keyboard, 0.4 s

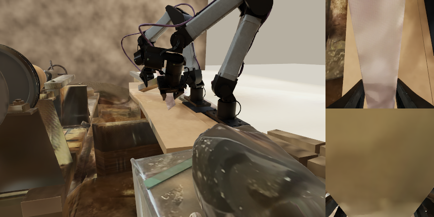R -49 155 1092, 13 91 -40, 93 2 36, 74. L 24 167 810, -10 80 59, 98 -2 19, 37. Camera 263, 0 25 97, 100 1 0

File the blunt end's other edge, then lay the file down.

R> x41 L> x3
